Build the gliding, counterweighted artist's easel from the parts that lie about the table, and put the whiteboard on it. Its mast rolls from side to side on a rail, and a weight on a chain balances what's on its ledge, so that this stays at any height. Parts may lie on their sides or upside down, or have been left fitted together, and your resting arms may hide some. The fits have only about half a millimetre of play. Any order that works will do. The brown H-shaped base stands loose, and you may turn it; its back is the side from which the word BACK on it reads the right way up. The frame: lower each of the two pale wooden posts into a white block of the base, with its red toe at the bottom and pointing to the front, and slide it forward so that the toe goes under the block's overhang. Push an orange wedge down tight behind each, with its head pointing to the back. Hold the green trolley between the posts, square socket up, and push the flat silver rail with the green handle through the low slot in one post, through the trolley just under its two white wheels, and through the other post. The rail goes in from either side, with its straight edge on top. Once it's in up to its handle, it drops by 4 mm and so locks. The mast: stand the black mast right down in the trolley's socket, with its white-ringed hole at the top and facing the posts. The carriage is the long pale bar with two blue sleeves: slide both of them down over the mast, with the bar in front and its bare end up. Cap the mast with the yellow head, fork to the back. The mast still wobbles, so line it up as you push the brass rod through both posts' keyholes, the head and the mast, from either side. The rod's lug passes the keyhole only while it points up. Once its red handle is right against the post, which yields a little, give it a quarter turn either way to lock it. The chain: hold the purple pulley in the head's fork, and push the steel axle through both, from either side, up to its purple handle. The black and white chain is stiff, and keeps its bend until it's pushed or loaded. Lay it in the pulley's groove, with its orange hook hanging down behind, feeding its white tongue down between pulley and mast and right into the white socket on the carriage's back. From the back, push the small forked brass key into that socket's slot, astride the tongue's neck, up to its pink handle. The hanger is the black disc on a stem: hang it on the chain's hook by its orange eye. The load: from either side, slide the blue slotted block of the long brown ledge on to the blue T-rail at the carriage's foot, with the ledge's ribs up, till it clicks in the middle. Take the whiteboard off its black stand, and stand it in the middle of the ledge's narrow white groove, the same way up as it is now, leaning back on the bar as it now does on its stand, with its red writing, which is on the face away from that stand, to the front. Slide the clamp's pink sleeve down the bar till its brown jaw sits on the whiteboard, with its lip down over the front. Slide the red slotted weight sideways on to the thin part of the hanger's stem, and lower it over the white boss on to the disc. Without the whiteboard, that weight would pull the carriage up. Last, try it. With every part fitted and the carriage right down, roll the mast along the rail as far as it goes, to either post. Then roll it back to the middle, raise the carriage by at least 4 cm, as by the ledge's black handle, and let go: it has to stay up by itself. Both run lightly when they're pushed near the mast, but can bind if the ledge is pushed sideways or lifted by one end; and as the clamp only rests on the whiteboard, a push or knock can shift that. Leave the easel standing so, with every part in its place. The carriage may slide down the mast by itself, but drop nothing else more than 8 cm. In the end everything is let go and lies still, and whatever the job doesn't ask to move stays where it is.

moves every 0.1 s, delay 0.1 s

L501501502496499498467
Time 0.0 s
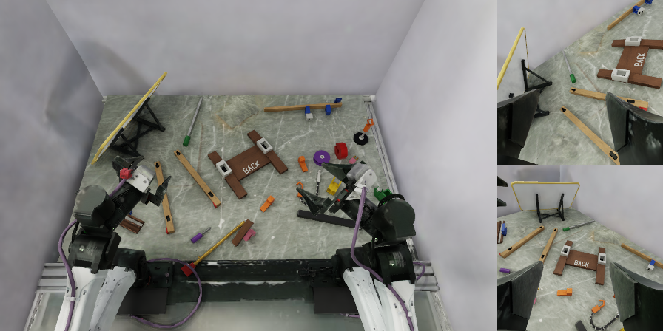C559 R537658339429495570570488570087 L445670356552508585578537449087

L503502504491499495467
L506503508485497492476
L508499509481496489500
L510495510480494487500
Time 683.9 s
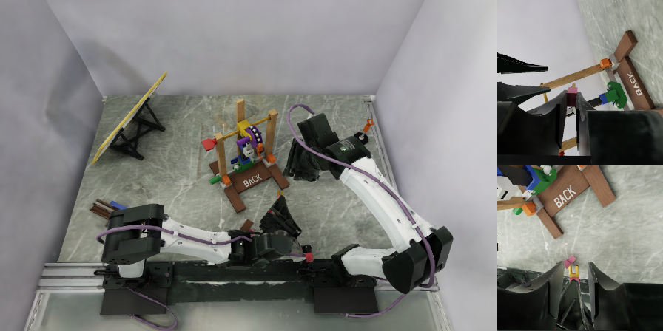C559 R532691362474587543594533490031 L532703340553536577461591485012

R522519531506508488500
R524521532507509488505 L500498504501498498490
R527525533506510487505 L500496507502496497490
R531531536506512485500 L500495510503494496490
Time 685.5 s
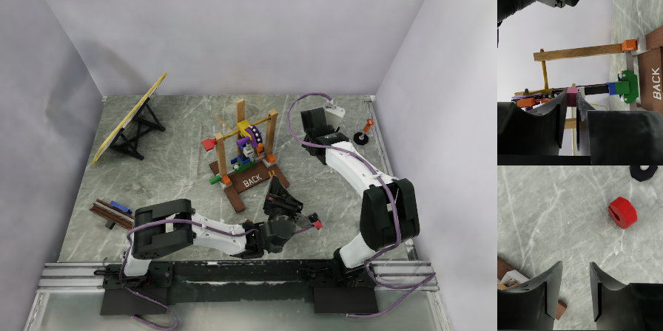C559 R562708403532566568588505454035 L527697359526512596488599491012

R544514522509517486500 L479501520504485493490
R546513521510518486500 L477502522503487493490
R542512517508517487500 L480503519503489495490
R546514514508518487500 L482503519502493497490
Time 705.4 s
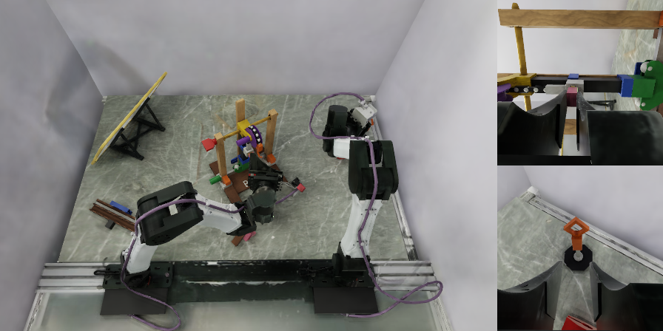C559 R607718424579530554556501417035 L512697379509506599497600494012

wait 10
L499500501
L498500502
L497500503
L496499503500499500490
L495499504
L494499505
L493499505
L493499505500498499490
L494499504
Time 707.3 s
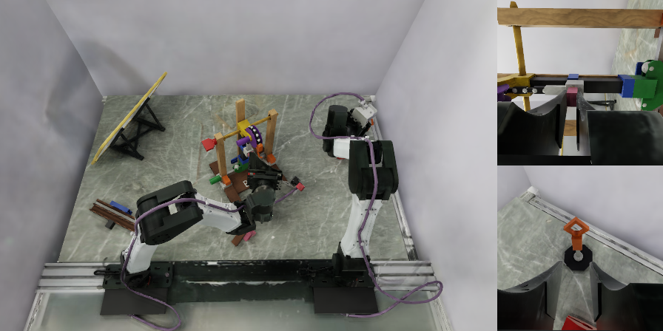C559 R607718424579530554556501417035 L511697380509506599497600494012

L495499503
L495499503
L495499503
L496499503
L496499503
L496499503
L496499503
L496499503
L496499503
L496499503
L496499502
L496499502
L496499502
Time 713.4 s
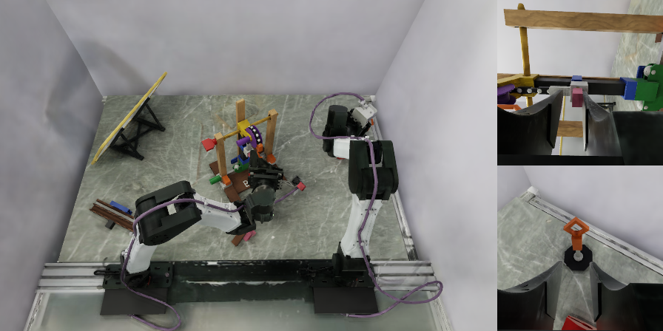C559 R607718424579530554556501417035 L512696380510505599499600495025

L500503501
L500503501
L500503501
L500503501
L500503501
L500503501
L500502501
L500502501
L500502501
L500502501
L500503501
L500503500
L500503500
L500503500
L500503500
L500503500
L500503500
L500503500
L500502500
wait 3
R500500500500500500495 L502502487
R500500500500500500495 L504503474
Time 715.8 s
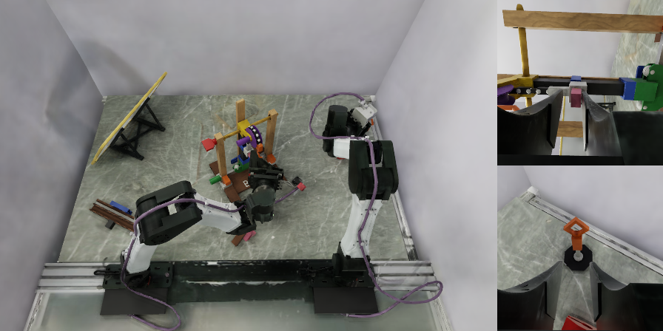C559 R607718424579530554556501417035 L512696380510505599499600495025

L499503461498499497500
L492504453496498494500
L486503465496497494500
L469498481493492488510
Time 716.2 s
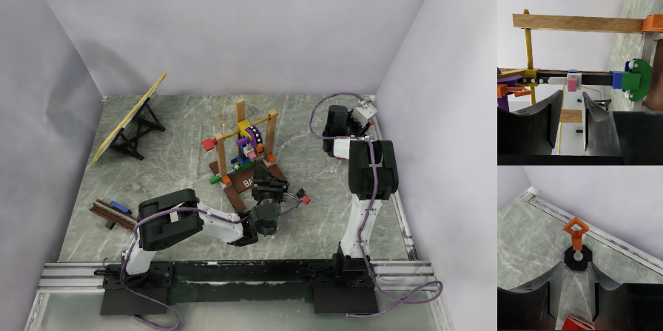C559 R607718424579530554556501417031 L515699367512508599501600492026

L457494495491489482510
L446496499490486478508
L440500501490485478500
L451506500492488484500
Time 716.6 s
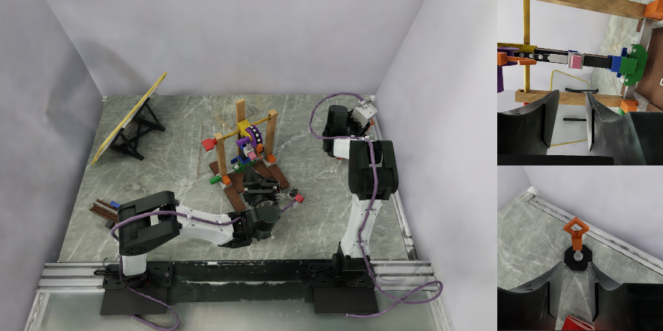C559 R607718424579530554556501417031 L505694366506513599521597486035

L450511498493488487500
L448512496493488487500
L451509495494488489500
L446504495496486487500
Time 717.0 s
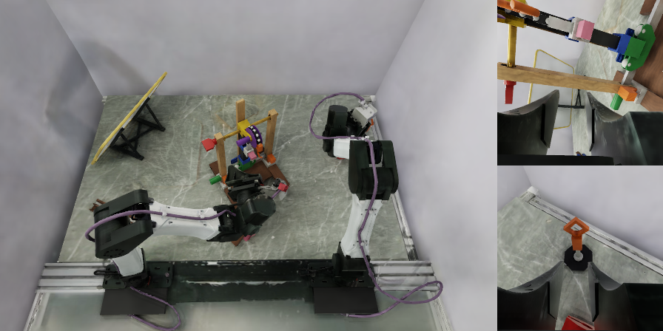C559 R607718424579530554556501417031 L492695367498521598538591482035

L444504494497486486500
L446505493497486488500
L442505492498485488500
L442505492499484488500
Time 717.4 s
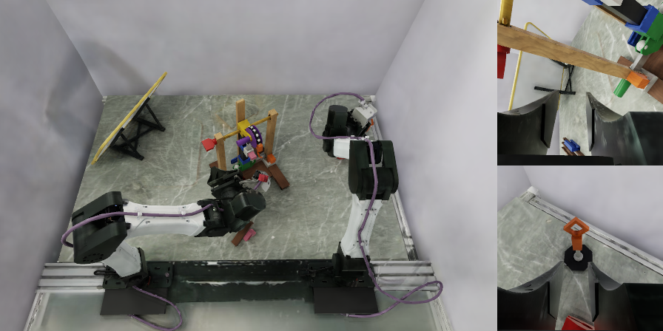C559 R607718424579530554556501417031 L481695367492525597552584483035

L444505491499485489500
L441505491500484489500
L440505490501483489500
L445506490501485490500
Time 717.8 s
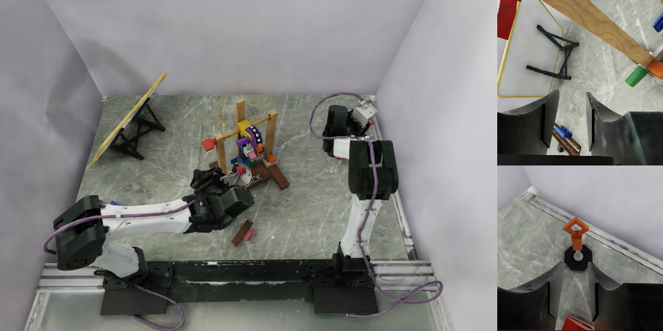C559 R607718424579530554556501417031 L468695366483528594565575490035

L444507489501484490500
L444508487502483489500
L450507488501485491500
L449509487502484491500
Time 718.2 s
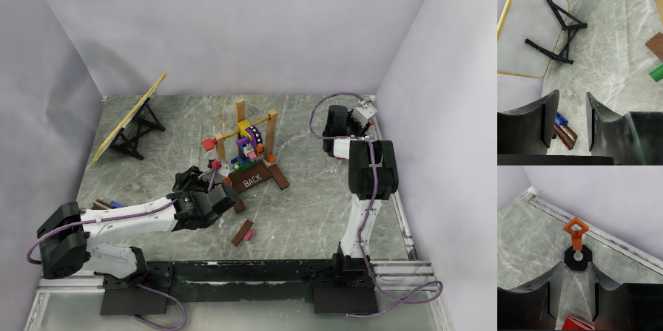C559 R607718424579530554556501417031 L454695364472530591576565501035

L447510486502483490500
L454510487501486493500
L453511485502485491500
L452513484502483490500
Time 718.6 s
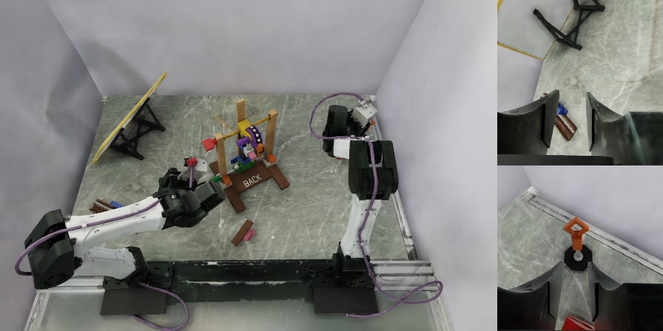C559 R607718424579530554556501417031 L441696362463531587582556515035

L460512486501486493500
R505502503 L458513485502484492500
R510503506500501500500 L459515483503484491500
R514505509 L454518481503481489500
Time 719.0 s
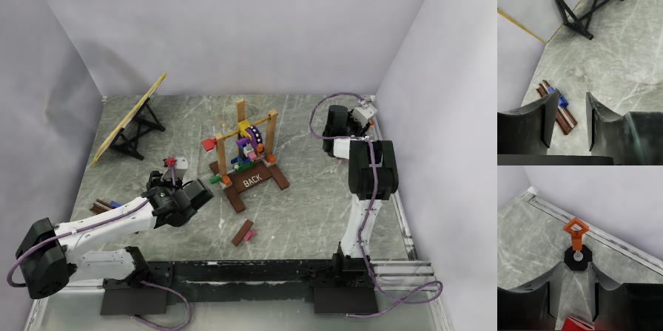C559 R608718424579530553556501417031 L431699360454534582585545529035

R516506512 L451519480504479488500
R515508515500500500500 L455519480505478487500
R513509515 L458521479505478488500
R510508515 L461523478505478488500
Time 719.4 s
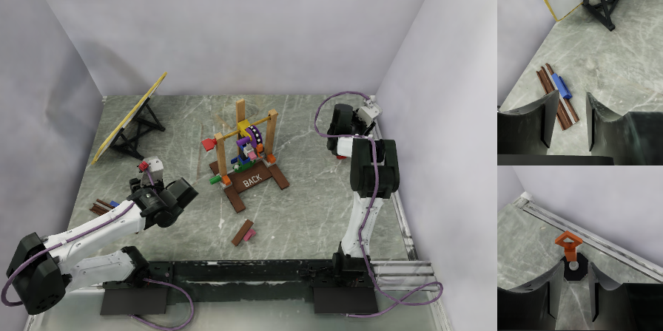C559 R614719426581530551553501415031 L417703356442537573581529551035

R508507514 L462524477505478489500
R507505513 L464524475506478489500
R507506513 L466524475506478489500
R505505511 L469526474507478489500
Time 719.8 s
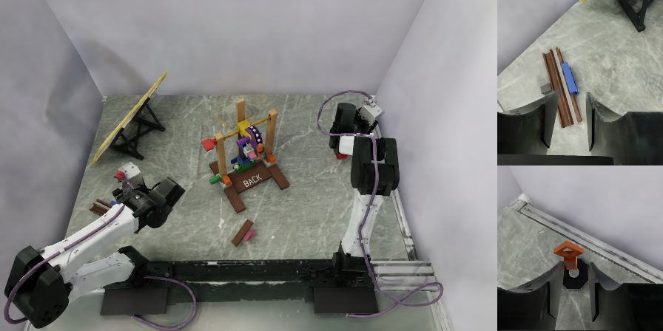C559 R616720427580530551553501415031 L406709350432541561570513570035

R503505510 L470528473507478490500
R501504508 L476531476506481492500
R500504508 L481530480505485494500
R500504508 L487527485504489496500
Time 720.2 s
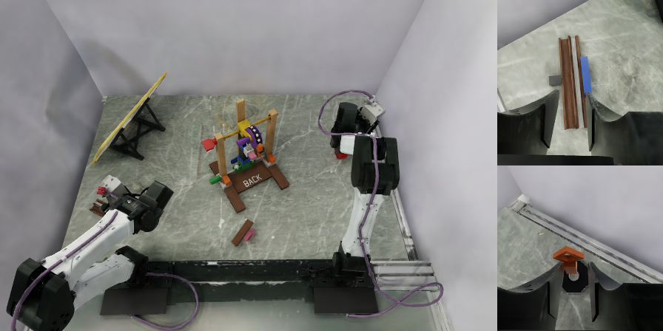C559 R617720428580530551554501416031 L398716343425544549555502583035

R500504508 L490523489504492497500
R500504508 L493519492502495498500
R500504506 L494517493501497500500
R501502503 L495516494
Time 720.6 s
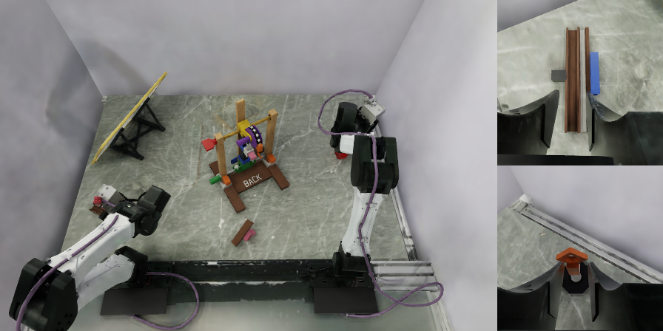C559 R617721429580530552554501416031 L396722342424545546550496586035

R501500502 L495515494
R501500502 L495515493
R501500502 L495514493
L494512493498499502500
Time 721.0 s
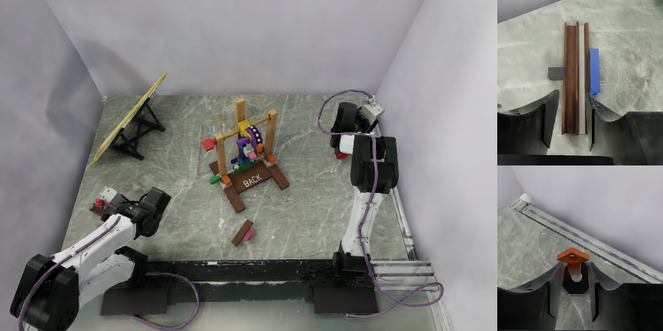C559 R617721429580530552554501416031 L397725342424545546550495586035

L495509493498499502500
L495507493498499502500
L494506491497499503500
L494505491497499503500
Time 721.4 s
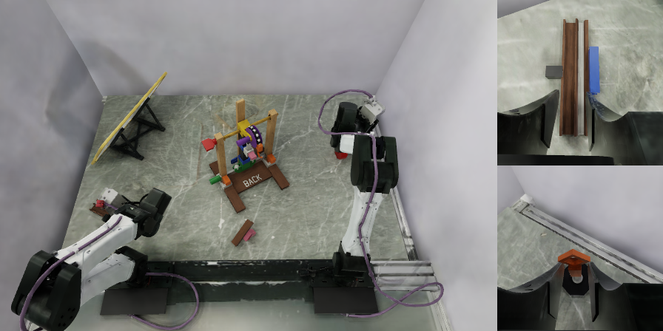C559 R617721430580530552555501416031 L397726343424546547550494587035

L494505491497499503500
L494505491497499503500
L494505491497499503500
L494504491498499503500
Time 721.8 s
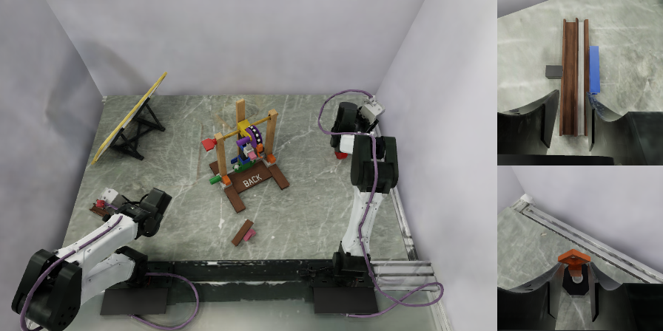C559 R617721430580530552555501416031 L397726343424546546550495587035

L494504491498499503500
L494504491498499503500
L493504490497499503500
L493504490497499503500
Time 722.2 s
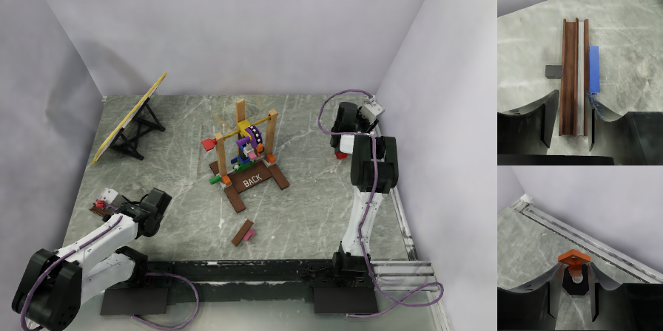C559 R617721430580530552555501416031 L397726343424546546549494587035

L493504490497499503500
L494504491497500503500
L494504491497500503500
L494504491497500503500
L494504490497500503500
L494504490497500503500
L494504491497500503500
L494503492497500503500
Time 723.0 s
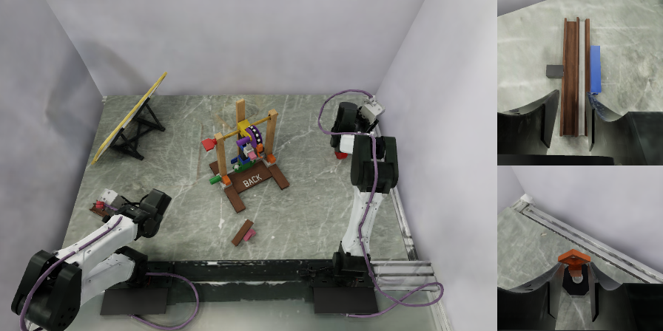C559 R617721430580530552555501416031 L397726342424546546549493587035

L494503492497500503500
L495502493497500503500
L495502493497500503500
L495502493497500503500
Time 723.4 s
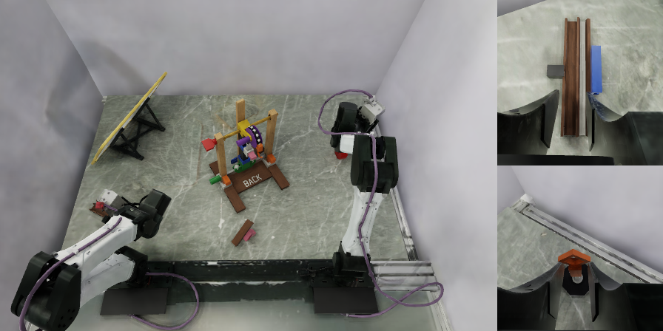C559 R617721430580530552555501416031 L396727342424546546549494587035

L495502493497500503500
L495502493497500503500
L495502493497500503500
L495502493497500503500
L495502494497500503500
L496501495497499503500
L497500496498499503500
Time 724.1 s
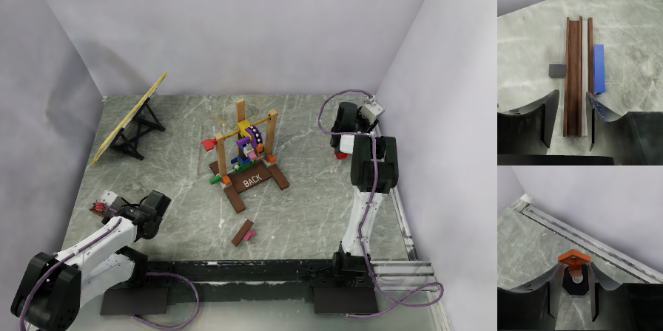C559 R617721430580530552555501416031 L396727341424546546549495587035

L497499497498499502500
L498498499
L498498499
L498498499
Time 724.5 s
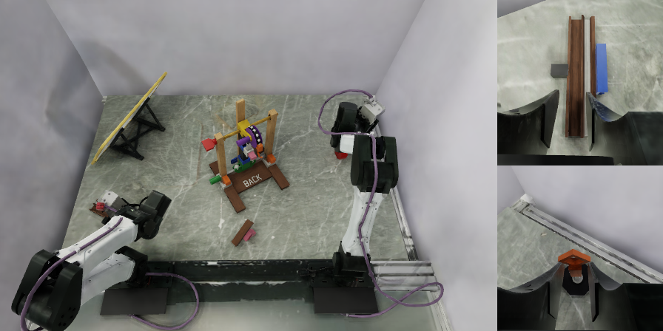C559 R617721430580530552555501416031 L396728341423546545549497587035

L498497500
L498497500
L499498499
L499498499
L499498500
L498498500
L499498499
L499498499
L499498499
L498498500
L499497500
L499497500
L499498499
L499498500
L499498500
L499497500
L499498499
L499498500
L499497500
L498498500
L499498500
R499500500500500500469 L499501500
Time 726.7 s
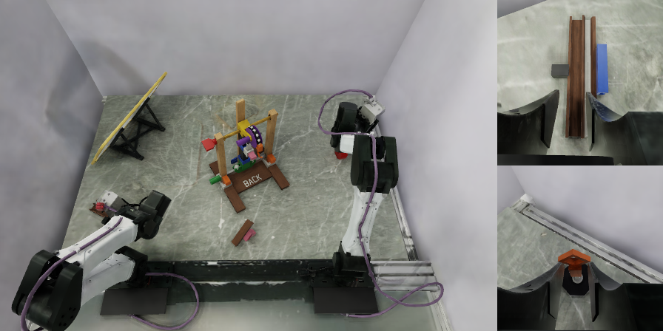C559 R617721430580530552555501416031 L396728341423546545549497587035

R499500500500500500469 L500505500
R499500500500500500481 L499509499
R499500500500500500487 L500512500500499502500
R499500500500500500487 L501511502
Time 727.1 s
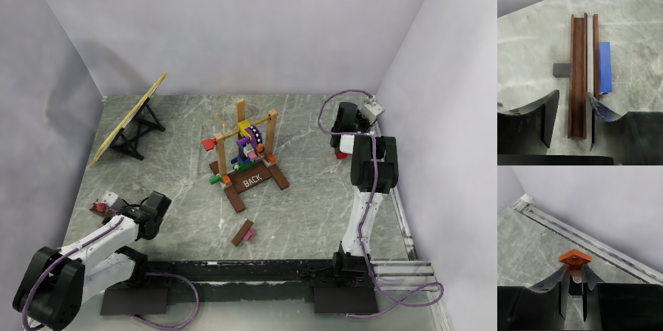C559 R617721430580530553555501416014 L395730339422546543549501587035

R499500500500500500487 L502509504503499501500
L503507504503499499500
L504509502502500497500
L504511501502500496500
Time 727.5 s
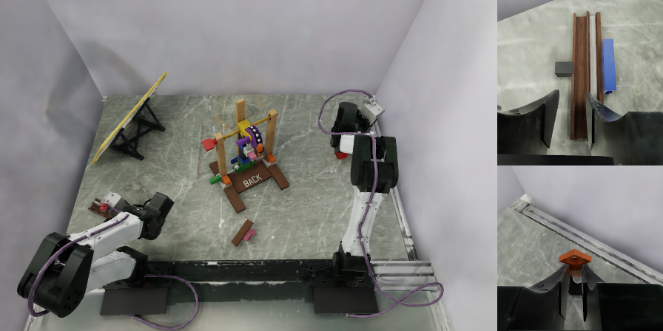C559 R617721430580530553555501416014 L394730340420542543548501588035

L504512500501500496500
L505514499500500496500
L505515498499500495500
L506516498499500495500
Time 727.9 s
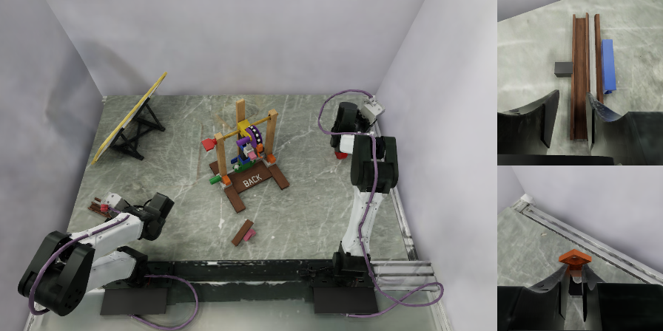C559 R617721430580530553555501416014 L394730341419540544547499588035

L506516498498501494500
L506516496497501494500
L507516495497501493500
L507516495496501493500
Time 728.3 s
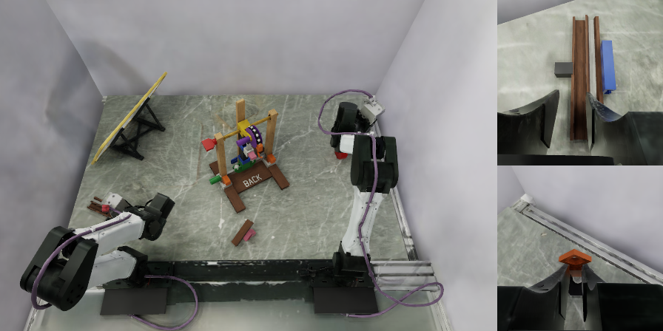C559 R617721430580530553555501416014 L394730342418537544547498588035

L507516494496501493500
L507516494495501493500
L507516494495501493500
L507516494495501493500
R499488499 L504507496497501496500
R499476498 L500499499499500500500
R496462496 L499495499500500501500
R493449493 L498492500501500502500
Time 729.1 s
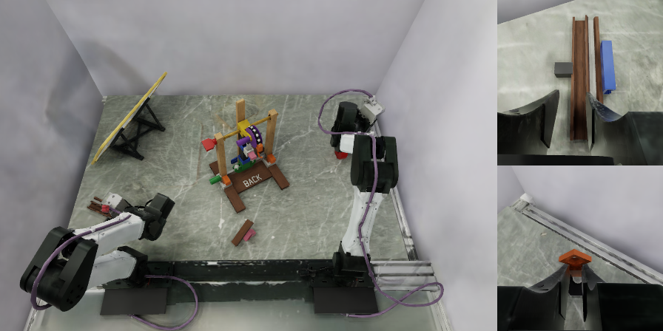C559 R617721430580532552555499416014 L394730342418537545547498588035

R491438493 L497489502502500504500
R479433496506497499490 L497490502501500504500
R469436498507494499490 L497491502500500504500
R462444496506491499490 L497492502500500504500
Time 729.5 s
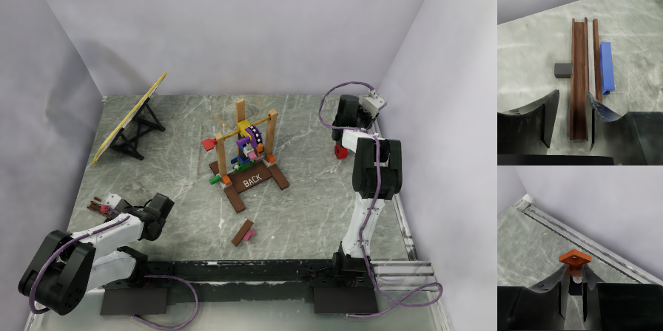C559 R612709428578533554557498418014 L394730342419537545547497588035

R470459495505493500490 L498492502501500504500
R470466491503492500490 L498492502501500503500
R468472488502491500490 L498492502501500503500
R460473486501488500490 L498492502501500503500
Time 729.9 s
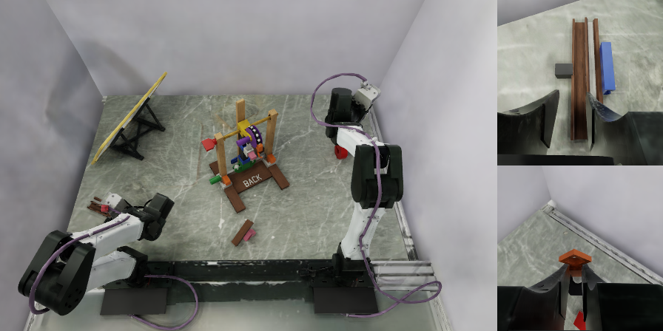C559 R602701427574531560563500423014 L394729342419537545548497588035

R465475489502489500490 L498492502501500503500
R463473489503487500490 L499494503500500502500
R464474487502487500490 L500495503500499501500
R459475483501486500490 L501496504499499499500
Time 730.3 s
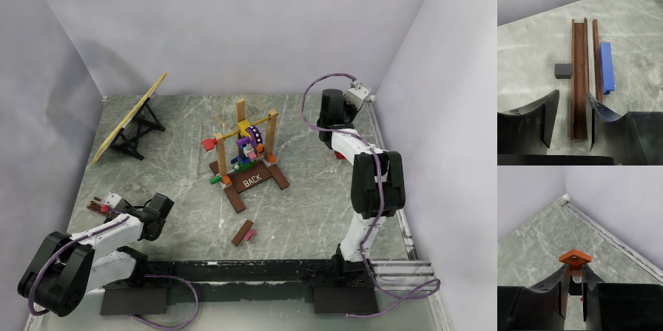C559 R591696424566532568572500430014 L394729342419537545548498588035

R466476487502488500490 L501496504
R464477485503487501490 L502497505499499497500
R465479483502486500490 L504498506499500496500
R460481478501485500490 L505498507499500495500
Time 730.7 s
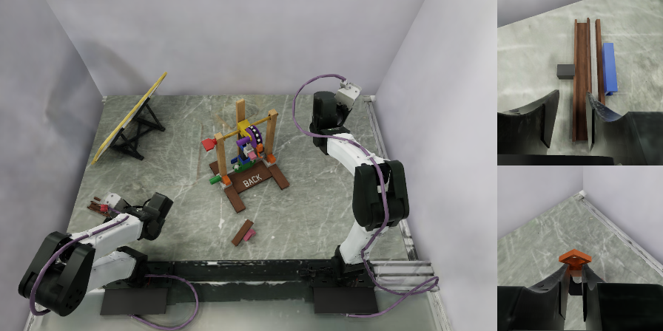C559 R580692421558532575579501439014 L393730341418538543547500588035

R467481483501487500490 L506498508500500495500
R465480482502486500490 L506498508500500495500
R467483479502486500490 L506498508500500495500
R463485474501484500490 L506499508500499495500
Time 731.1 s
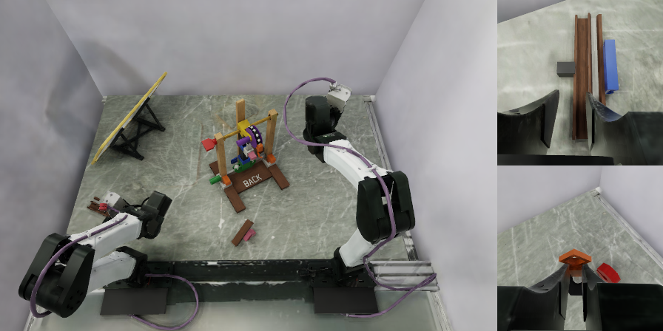C559 R569688415548532582586500449014 L393730341419541542546500589035

R468486479501486500490 L506498508500499495500
R468484478502485501490 L506498508500500495500
R468487476502485500490 L505498507501500496500
R464490470501483500490 L504498506
